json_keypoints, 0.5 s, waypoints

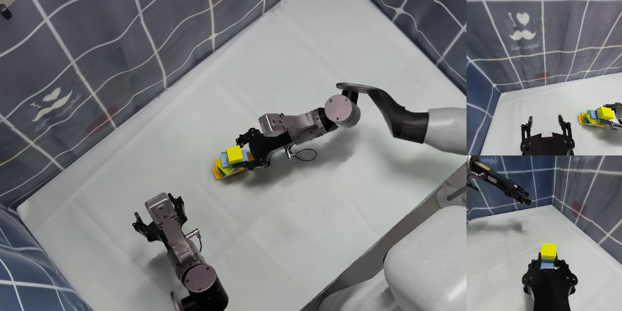R 459 18 93, 36 83 -42, 92 -39 0, 32. L 467 234 170, 81 -11 -57, -15 -99 -3, 71. Camera 178 263 1477, 20 -17 -97, -65 -76 0
{"right": {"points": [416.2, -81.8, 143.4, 435.3, 28.4, 92.6, 482.8, 8.1, 92.7]}, "left": {"points": [369.8, 246.8, 238.6, 460.3, 189.1, 168.5, 474.3, 278.6, 171.3]}}

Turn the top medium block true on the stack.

{"right": {"points": [455.4, -93.8, 142.6, 439.6, 16.4, 91.1, 490.0, 12.1, 91.2]}}
